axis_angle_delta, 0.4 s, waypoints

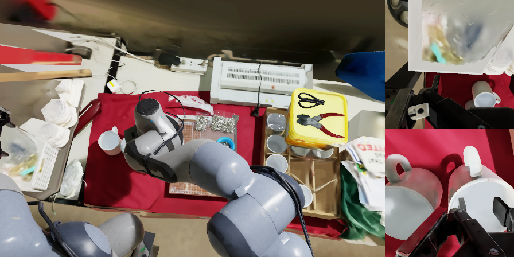R 356 239 83, -14 3 -99, -18 -98 0, 43. L 219 622 350, 0 0 -100, 97 25 0, 88. Camera 70 6 1212, 35 9 -93, 25 -97 0

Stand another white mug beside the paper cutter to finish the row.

right position: 0.7 0.6 -1.2; rotation: -0.29 -0.93 -0.24 0.8; gripper: 6.4
left position: 0.0 0.0 0.0; rotation: 0.98 0.03 0.21 0.3
